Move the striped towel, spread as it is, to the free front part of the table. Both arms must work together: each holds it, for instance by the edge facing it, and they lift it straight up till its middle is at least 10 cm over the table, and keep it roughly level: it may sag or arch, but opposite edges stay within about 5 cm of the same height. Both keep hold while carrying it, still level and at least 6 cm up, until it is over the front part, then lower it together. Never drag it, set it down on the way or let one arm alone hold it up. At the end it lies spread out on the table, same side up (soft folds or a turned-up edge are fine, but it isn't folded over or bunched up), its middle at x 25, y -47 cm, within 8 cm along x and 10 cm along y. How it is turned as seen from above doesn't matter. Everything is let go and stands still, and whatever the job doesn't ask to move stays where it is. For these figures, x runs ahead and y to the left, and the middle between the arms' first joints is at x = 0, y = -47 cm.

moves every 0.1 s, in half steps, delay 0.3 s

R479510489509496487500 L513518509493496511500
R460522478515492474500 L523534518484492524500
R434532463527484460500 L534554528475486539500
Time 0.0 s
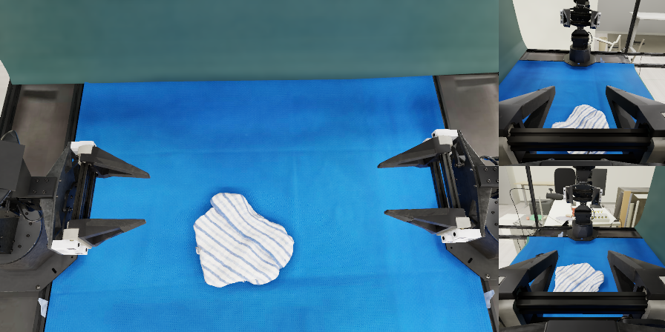C567 R547627294400499497497497600062 L463629292600507502502497400063

R420540451533480451500 L542560537468480546500
R417550450540478447500 L541566536464478548500
R418554452541478446500 L537570533463478549500
R425558455543478447500 L530568526460480549500
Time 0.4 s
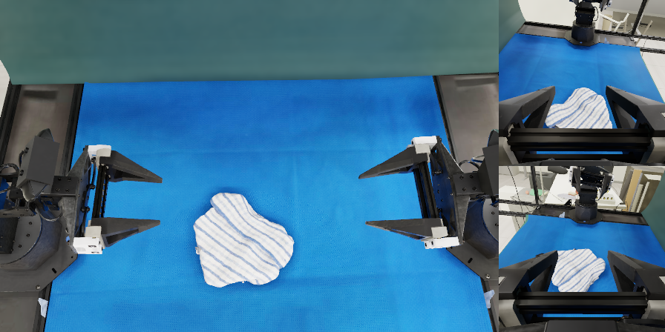C567 R537635290403524493489486598062 L468641295595531506510486402063

R429562457544478449500 L528566522459478547500
R434564463546478452500 L524564516458478545500
R438568466547480454500 L522562512457478544500
R443568470548480456500 L519560507454480543500
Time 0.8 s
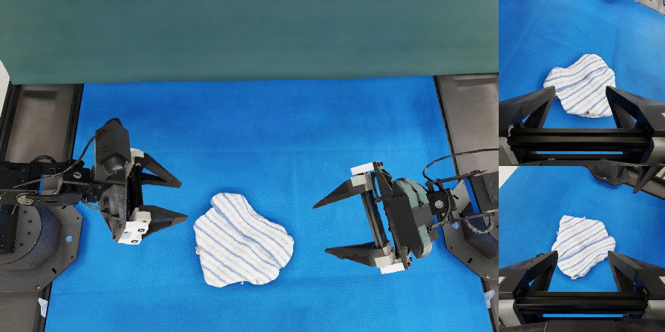C567 R523650282420559492469470590062 L473658300578562505530470410063

R447570472550480455500 L517556504453480541500
R453570478551482456500 L517550497452480540500
R456568478551482456500 L516548495452478540500
R466552479543484466500 L516534495460482530500
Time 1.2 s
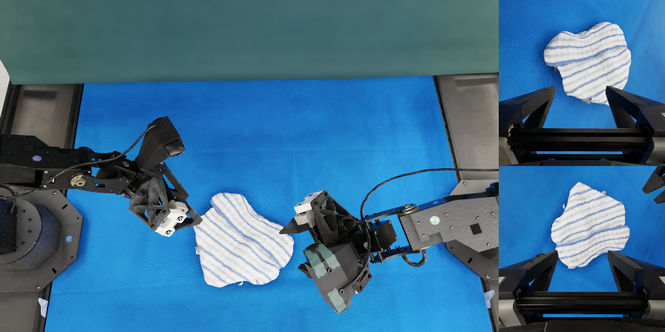C567 R514667278443582505447459574062 L474673300555583493552460425063

R473532484533488477500 L515520498469486522500
R483504487518492491500 L513500501482492509500
R487486491507496500500 L510488505493494500500
R489474493500496504500 L510482505
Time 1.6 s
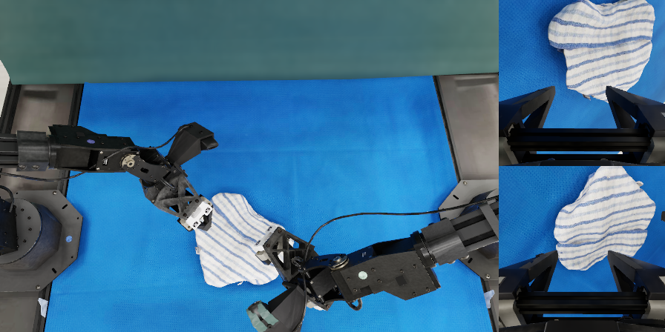C567 R509682275465590525430457558062 L475683298535590475569457442063

R491474494499498506500 L510482505
R490472492499498506500 L511482507
R491474494499498506500 L511482507
R493474493499498506500 L511482507
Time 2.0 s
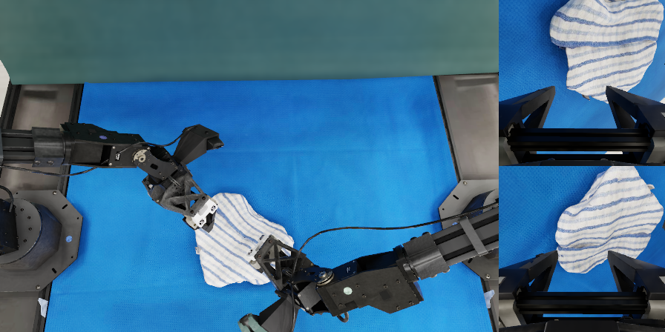C567 R508683275467590528429457555062 L475684298533590473571457444063

R491474494499498506500 L510482505
R493474493499498506500 L510484508
R492474491500498507500 L509484506
R491474494499498506500 L509484506
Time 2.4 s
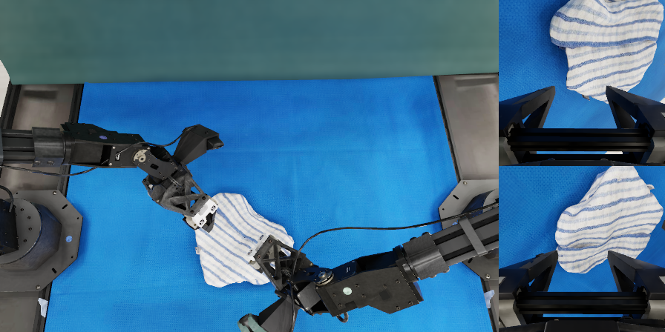C567 R508683275467590528429457555062 L476684298534590473571457444063

R493472493497498507500 L508486505
R493474493497498507500 L509484506
R492474491499498506500 L509484506
R493474493499498506500 L509484506
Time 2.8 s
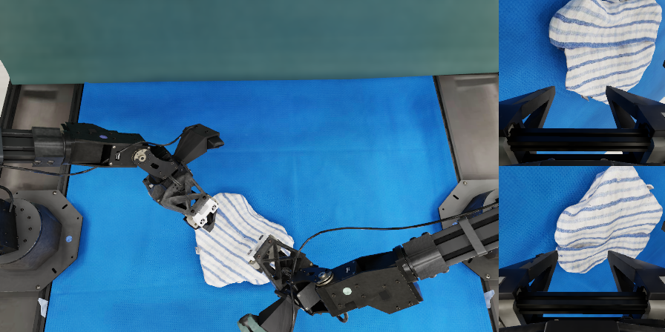C567 R508683275467590528429457555062 L476684298534590473571457445063

R493474493499498506500 L508486505
R493474493499498506500 L508484505
R492474491499498506500 L508484505
R491474494500498507500 L509484506
R491474494498498508500 L506486506
R494474490497498507500 L506486506
R495476492499498506500 L507484507
R495474492499498506500 L508484505
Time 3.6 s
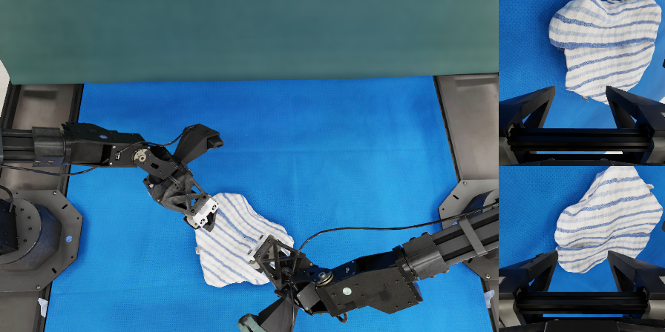C567 R508683275467590528429456555062 L476684298534590473571457445063

R495476492499498506500 L508486505
R495476492499498506500 L508484505
R497496488499496506500 L513504501
R497516483499496506500 L516526499
R501532483 L513540499
R501530487500496504500 L506542494
R500520493 L500534493
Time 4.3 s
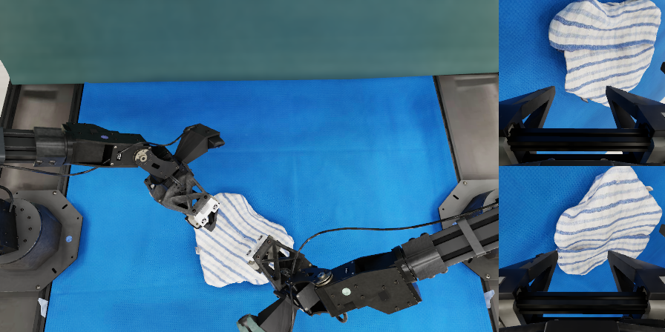C567 R507686274466590528429456555062 L477686299535590474572456446063

R499512494 L495526492
R500506493 L497518495
R495498496 L503512489
R488490500 L508506486
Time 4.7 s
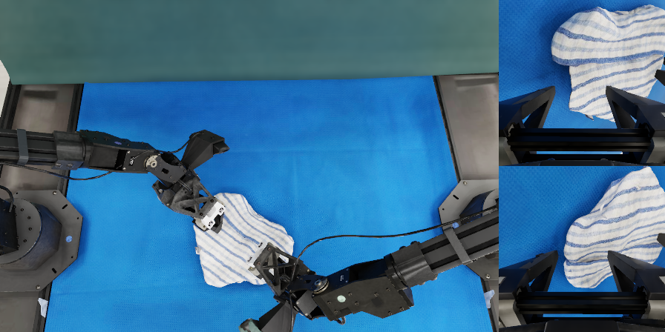C567 R507693274466590528429456554062 L479692299536590474572456446063

R487488501 L509502485
R483482506 L512496485
R479478508 L515494486
R473474510497500507500 L520492483
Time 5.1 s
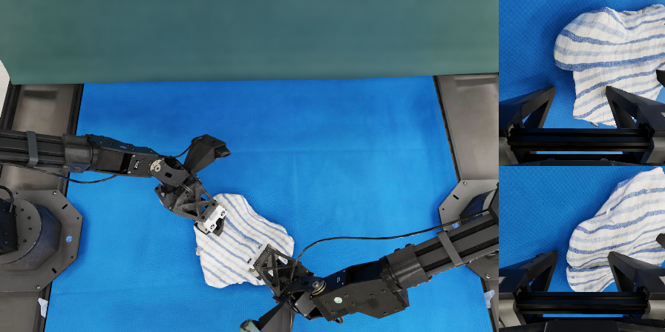C567 R508696273466590528428456554062 L479695298535590474572456446063

R476474510497500507500 L517492485
R480474513497502507494 L510490486501502497494
R481474514497502507494 L506492487499504498494
R481474512498502508488 L504490488499504498488
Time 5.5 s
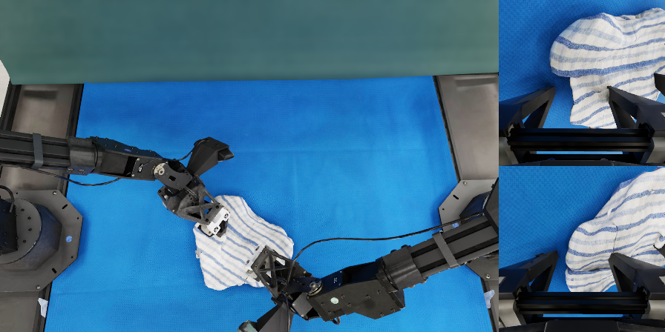C567 R507696273466590527427457553062 L481696297536590474572456447063

R484476512500502507488 L505490490501504497488
R485474510500502507488 L505492490501504497488
R486474508499502506488 L505492492501502497488
R488474507499502506488 L503492493501502497488
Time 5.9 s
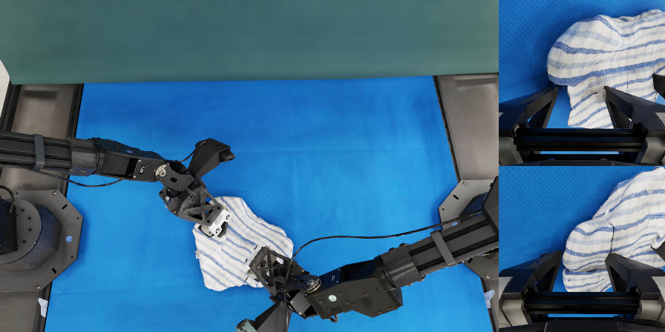C567 R506696274466590527427457553048 L481696297535590474572456447050

R488474507499502506488 L502492496502502499488
R488474507499502506488 L501492494500502500488
R489472505499502506488 L501494494502504499488
R490476506499502506494 L501494497501504497488
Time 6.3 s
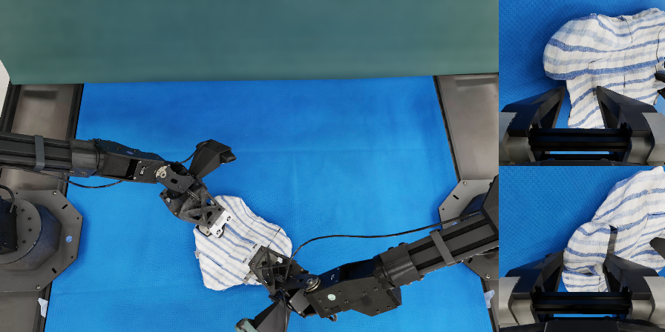C567 R506696274466590527427457553041 L482695296536590474573456447036

R489476505499502506494 L501492497501504497488
R490476506499502506494 L500492496501504497494
R489474505499500506504 L500492496501502497494
R488474503499500506500 L501492497501502497494
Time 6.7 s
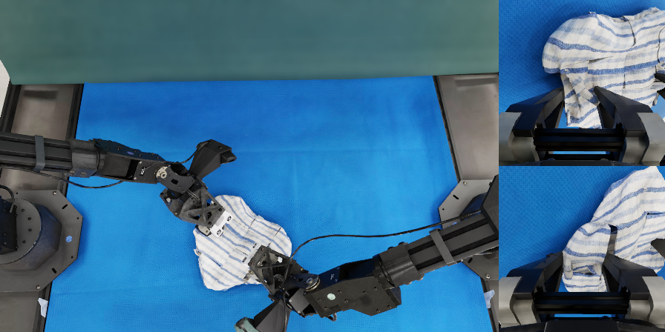C567 R506696274466590527427457553040 L482695296536590474572456447032

R490474506499502506500 L500492496499502498504
R487474506499502506500 L500492496
R489474505499502506500 L500492496
R489474505499502506500 L501492497
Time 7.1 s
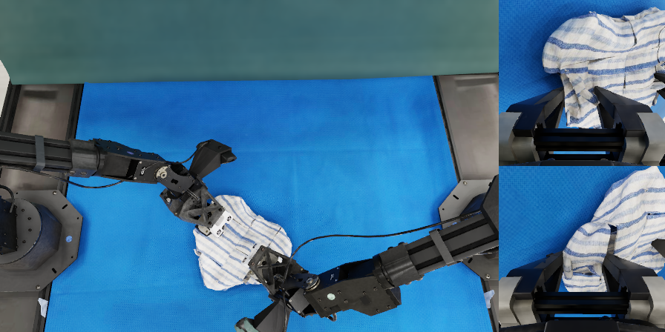C567 R506696274466590527427457553040 L482695296536590474573456447032

R490474506499502506500 L500492496
R487472506500502507500 L501492497
R488474507499502506500 L501492497
R489474505499500506500 L501494497
R489474505499500506500 L501494497
R488474507499502506500 L501494497
R489474505499502506500 L501494497
R489472505500502507500 L501494497
R488474507500502507500 L501494497
R489474505499502506500 L501494497
R489474505499502506500 L501494497
R490474506499500506500 L501494497
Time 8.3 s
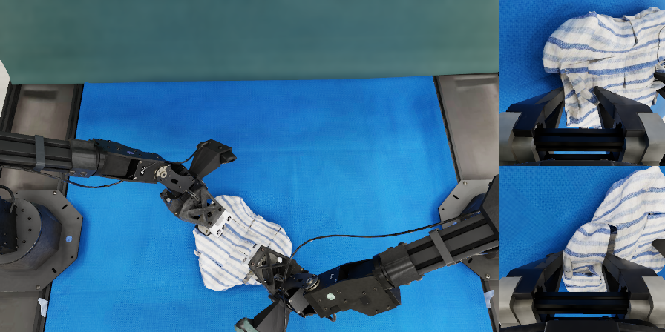C567 R506696274466590527427457553040 L482695296536590474572456447032

R490474506499500506500 L501494497
R487474506499500506500 L501494497
R488474507499502506500 L501494497
R487472506498502508500 L501494497
R489472505498502508500 L501494497
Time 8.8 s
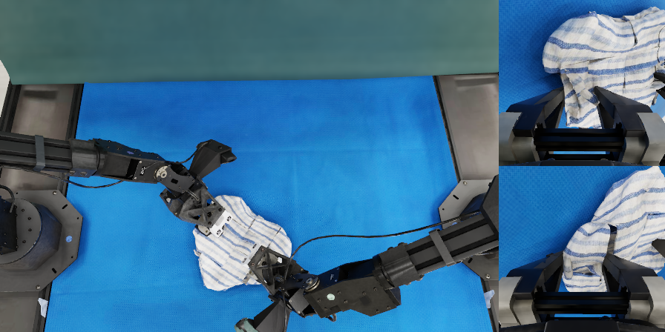C567 R506696274466590527427457553040 L482695296536590474572456447032

R490474506499502506500 L501494497
R490474506 L502494499
R490474506 L501494497
R488474507499502506500 L502494499
R488472507500500507500 L501494497
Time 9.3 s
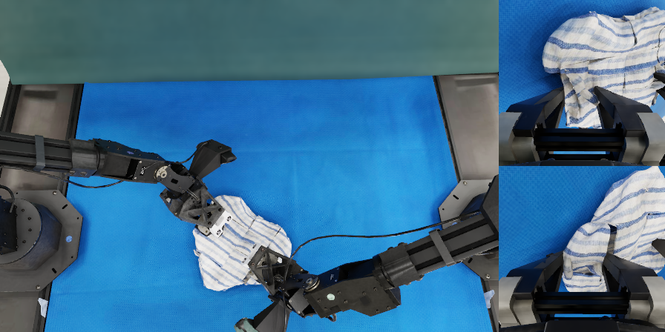C567 R506696274466590527427457553040 L482695296535590473572456447032

R488452507 L501474497503502498500
R488432507500502504500 L501454497
R488398507502502503500 L503424498504504495500
R487370506501504506500 L506402499505504492500
R489358505500502507500 L507392496506504491500
R490356504501502506500 L506390499507502493500
R491356501501502506500 L508390497507502493500
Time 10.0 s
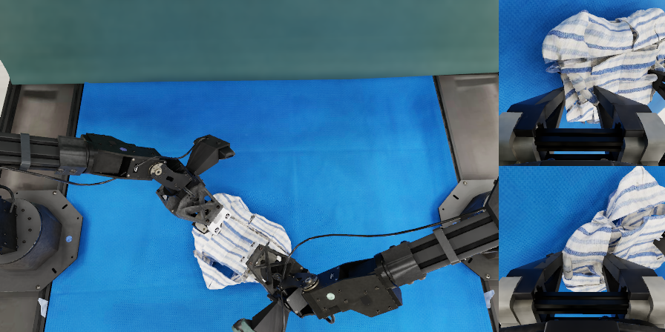C567 R505688275469590529426458552040 L481686296535590474572456447031

R493356500501500506500 L508388495506504491504
R493364500501500509500 L506398494505504492500
R496374500501500509500 L507408493505504492500
R497408502498500508500 L507440493503502493500
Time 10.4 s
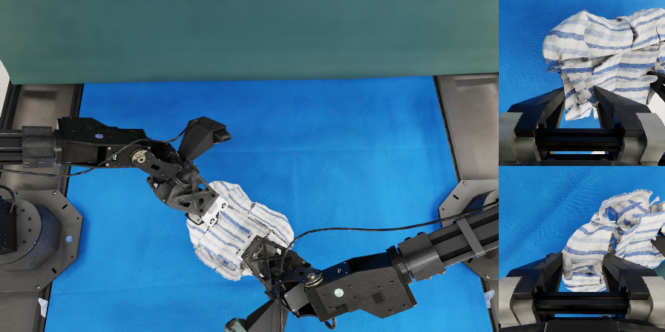C567 R505671275471590532425458552040 L481669297537590477572457445030

R498434501498500508500 L507464493503502493500
R497450502497498511500 L507478493
R497454502497498511500 L506480494
R497452502497498511500 L507480493
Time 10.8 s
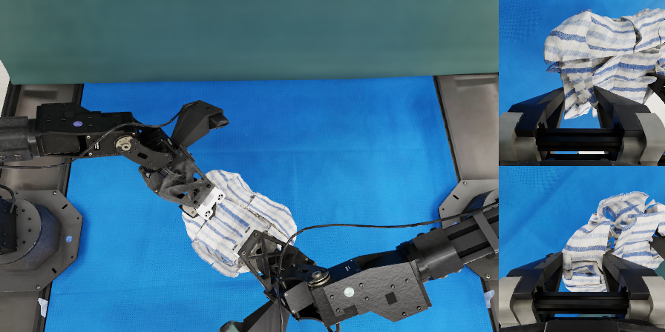C567 R504661275472590533425458551040 L481660297538590478571457444030

R499454503498500508500 L506482494
R498456501498498508500 L507484493
R498454504497498511500 L507484493
R498456504497500511500 L507482493
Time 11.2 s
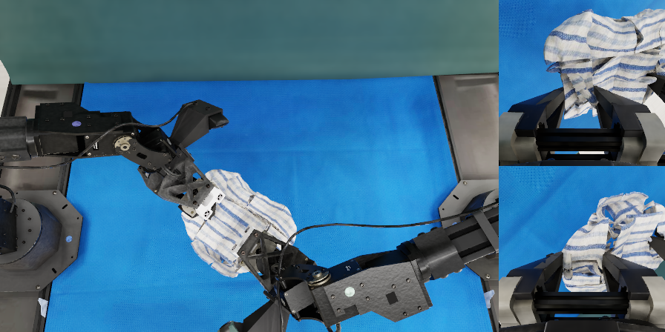C567 R504661275472590533425458551040 L481660297538590479571457444029

R498456504499500510500 L506484494
R499456503498500508500 L507484493
R499458503498500508500 L507484493
R498456504499500510500 L507484493
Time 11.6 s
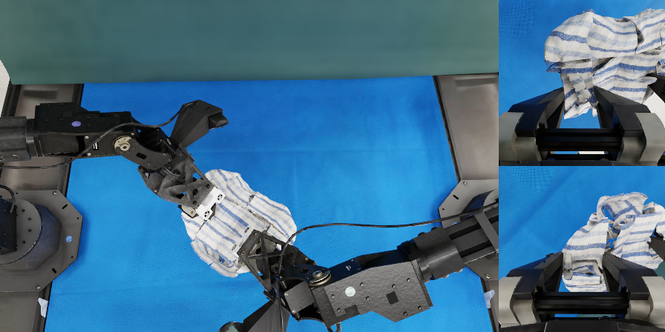C567 R504661275471590532425458551040 L481660297538590479571457444029

R498456504497500511500 L507484493
R497458502498500508500 L507484493
R498456504499498510500 L506486494
R498456504497500511500 L504486495
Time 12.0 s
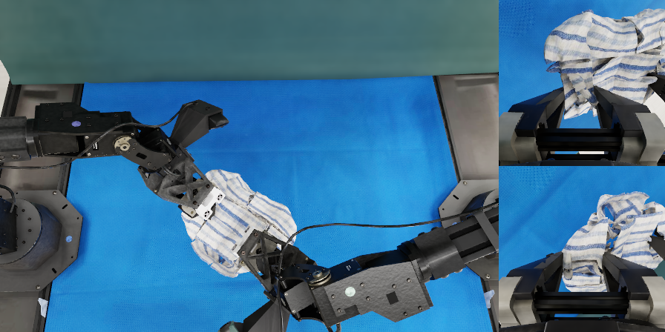C567 R504661275472590533425458551040 L481660296538590479571457444029

R497456502497500511500 L504488495
R498456504499500510500 L505488497
R499458503498500508500 L504488495
R499458506498500508500 L504488495
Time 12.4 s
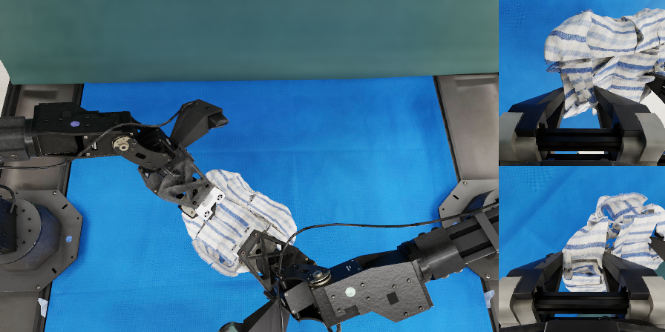C567 R504660275471590532425458551040 L481659296539590479570456444029

R498456504497500511500 L504488495
R498458504499500510500 L507488496
R498458504499500510500 L506490494
R499458503498500508500 L503492498
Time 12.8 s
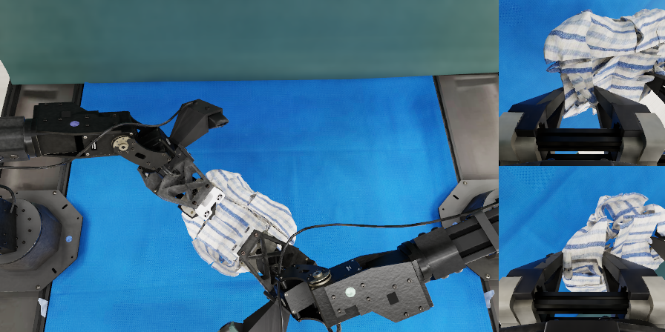C567 R504660275472590532425458551040 L481659296539590479570456444029

R500458504498500508500 L503494498
R498458504499500510500 L503494498
R498458504497500511500 L503494498
R499458506498500508500 L502494499
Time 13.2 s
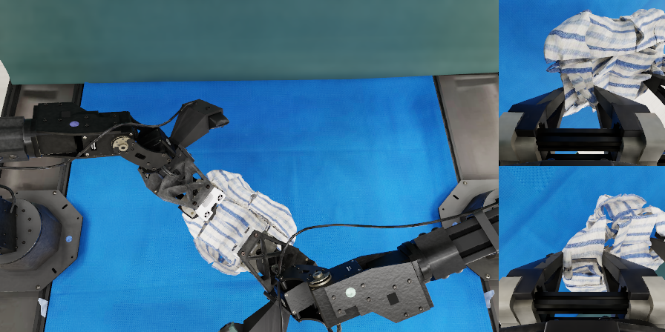C567 R504660275472590533425458551040 L482659296539590479570456444029

R499458506498500508500 L503494498
R499458506498500508500 L503494498
R498456504497500511500 L503494498
R498458504497500511500 L502494499
R498458504499500510500 L503494498
R499458506498500508500 L503494498
R500458507498500508500 L502494499
R499458506498500508500 L502496499
R499458506499500510500 L502496499
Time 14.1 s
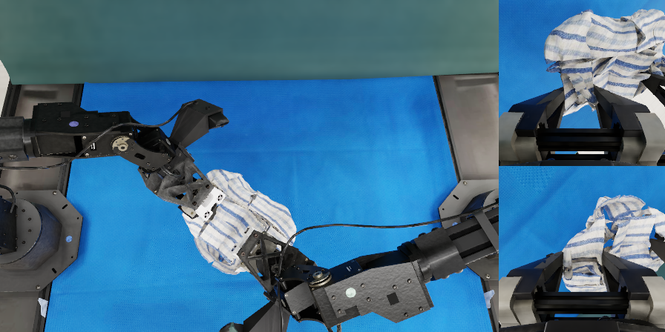C567 R504660274471590532425458551040 L482658296539589479570456444029

R499456506499500510500 L502496499
R499458506498500508500 L501496497
R499458506498500508500
R499458506499500510500
R498458504499500510500
R499458506498500508500
R500458507498500508500
R498458504499500510500
R499458506499500510500
R498458504499500510500
R499458506498500508500
R498458504496500509500
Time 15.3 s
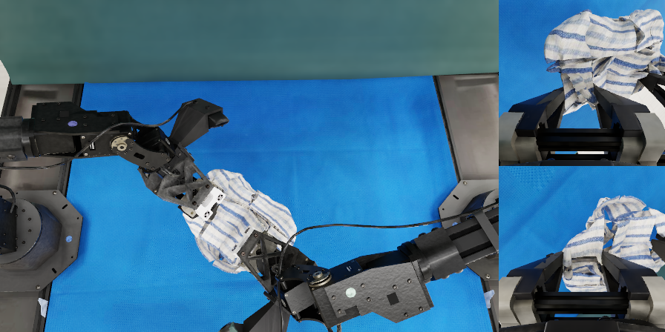C567 R504660274471590532425458551040 L482658296540589479570455444029

R499456506497500511500
R497458507499500510500
R499458506498500508500
R500458507498500508500
R500456507499500510500
R499458506498500508500
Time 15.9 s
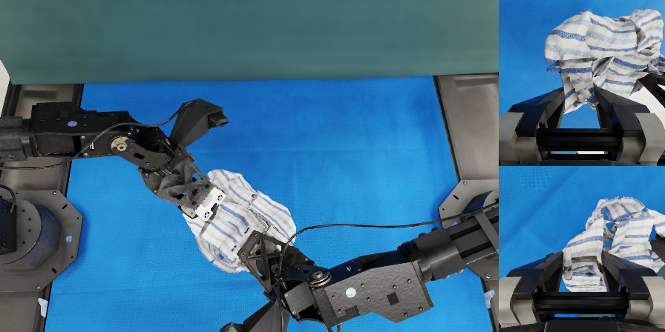C567 R504660274471590532425458551040 L482658296540589479569455444029

R500458507498500508500
R499458506498500508500
R497458507499500510500
R499458506499500510500 L501502502500500500504
R499458506499500510500
R499458506498500508500
R499458506498500508500
R499458503496500509500
R499458506496500509500
R497458507499500510500
R499458506499500510500
R498458508499500510500
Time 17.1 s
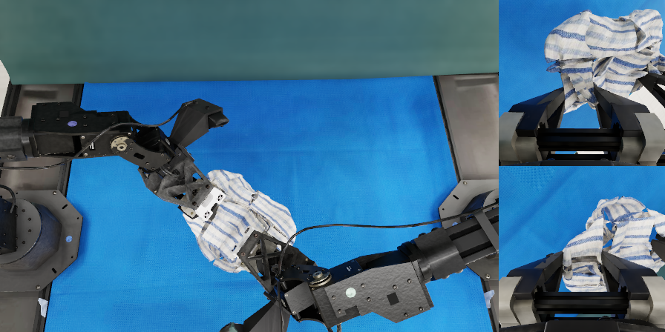C567 R504660274471590532425458551040 L482658296540589478570455444029

R500458507498500508500
R499458506498500508500
R499460506498500508500
R499458506499500510500
R499458506498500508500
R499458506489500516500 L499500498491500508500
R496456505478502525500 L497502499482500516500
R498458508471502532500 L498502501473500524500
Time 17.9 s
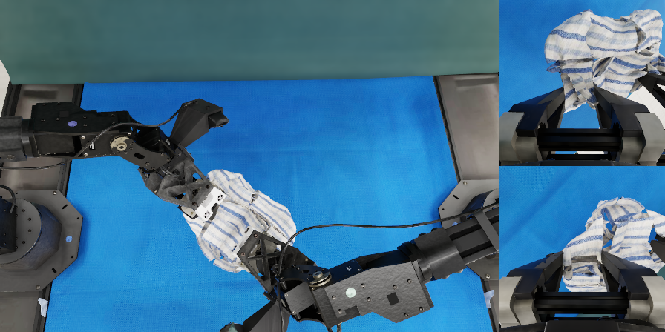C567 R504660274471590532425458551040 L482658296540589478569455444028

R500460512466504536500 L499502503468498527500
R500462512466504533500 L498500501468498527500
R499462510470504531500 L497500499471500525500
R499464510481504522500 L499498498481500514500
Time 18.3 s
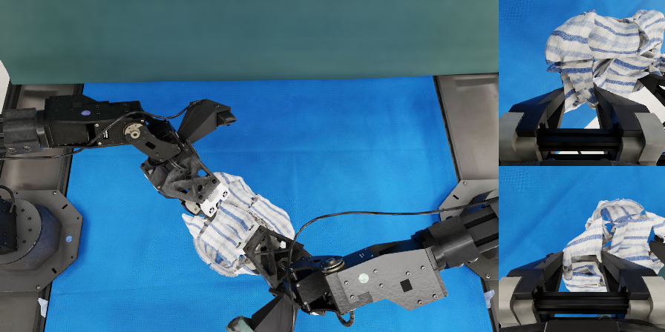C567 R504659273460590519430456556040 L482658295529589466575457449028

R500466512490502514500 L499500498491500508500
R502466511496502509500
R502466511498502508500
R501466513498502508500
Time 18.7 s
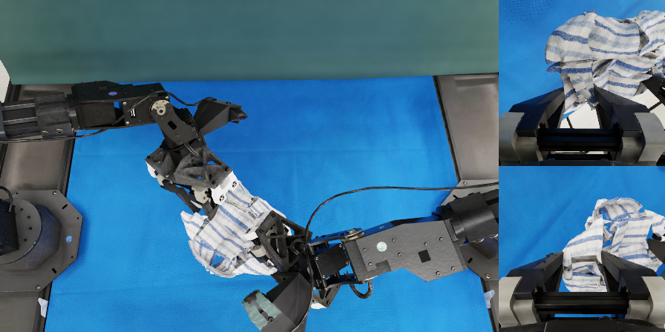C567 R503659273451587508434457562040 L481658295520587456579459454028

R502466511498502508500
R500468512498502508500
R500466512498502508500
R502466511498502508500
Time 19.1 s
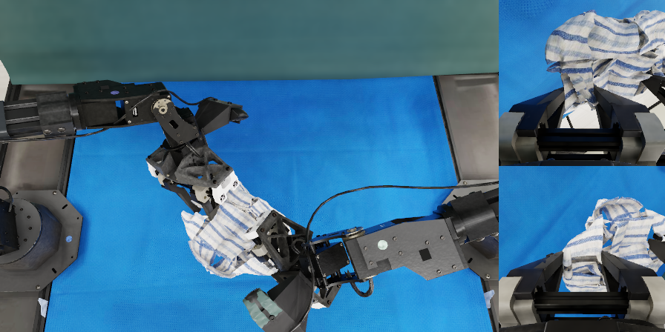C567 R503659273451587508435457562040 L481658295520587455579459454028

R503466512500502507500
R501466513500502507500
R501468513500502507500
R502466511498502508500
R502468511497502507500
R502468511499502506500
R500466512498502508500
R500466512500502507500
R500466512498502508500
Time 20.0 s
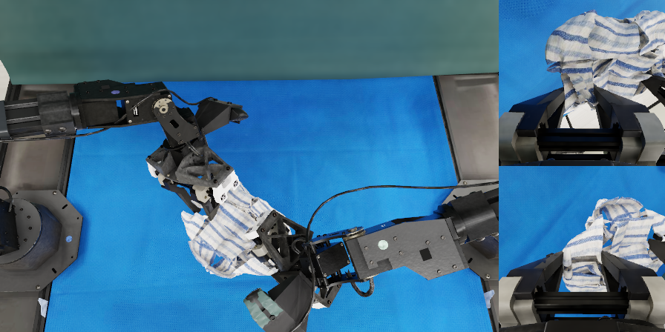C567 R503659273451587508435457562040 L481658295519587455579459455028

R501468513500502507500
R500466512498502508500
R500466512498502508500
R501464513498502508500
R500466512498502508500
R500468512500502507500
R500466512500502507500
R500466512500502507500
R500468512497502507500
R500468512497502507500
R500468512500502507500
R499466513500502507500
R500468512500502507500
R500466512498502508500
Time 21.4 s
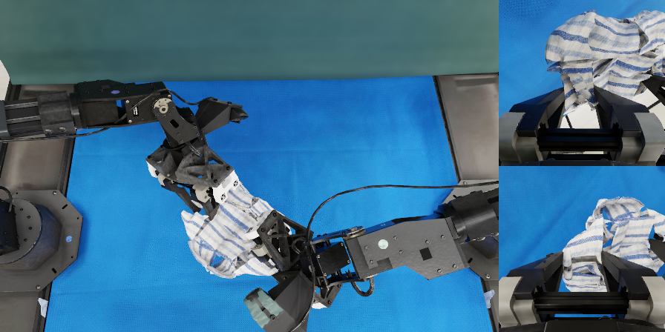C567 R503659273451587508435457562040 L481658295519587455579459455028

R500466512498502508500
R501466509498502508500
R500466512498502508500
R500466512498502508500
R500468512500502507500
R500466512500502507500
R500466512500502507500
R500468512497502507500
R500468512497502507500
R499468510498502508500
R500466512500502507500
R500466512500502507500
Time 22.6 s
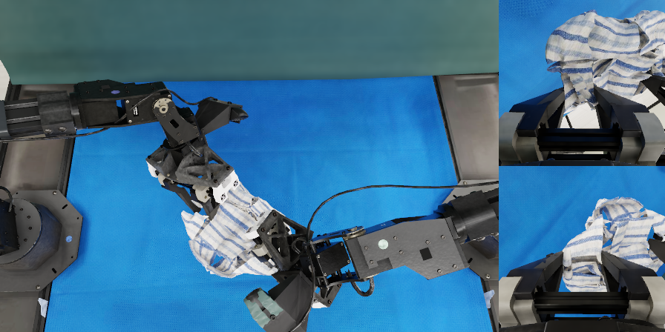C567 R503659273451587508434458562040 L481658295519587455579459455028

R500466512500502507500
R500466512498502508500
R499466510498502508500
R501466509498502508500
R500466512498502508500
R500468512500502507500
R500468512500502507500
R499466510498502508500
R502466511497502507500
R501468509497502507500
R500468512500502507500
R500466512500502507500
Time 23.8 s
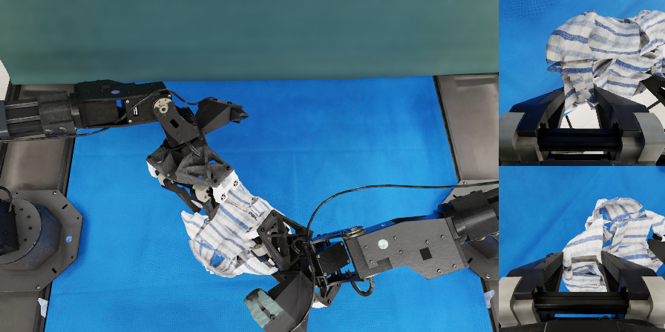C567 R503659273451587508434457562040 L481658295519587455579459455028

R500464512498502508500
R500466512498502508500
R500468512498502508500
R500468512500502507500
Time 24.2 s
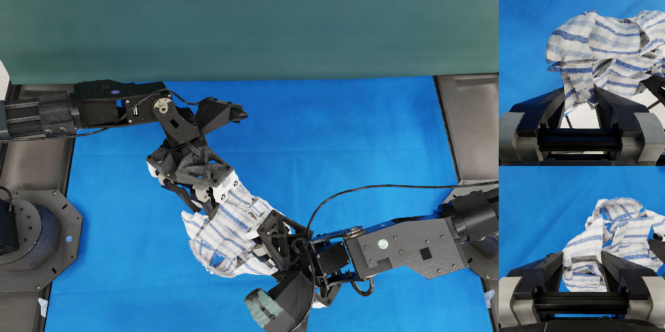C567 R503659273451587508434457562040 L481658295519587455579459455028

R501466509500502507500
R502466511499504506500
R500468512497504507500
R499468510498502508500
R498464508498502508500
R500468512498502508500
R499466510498502508500
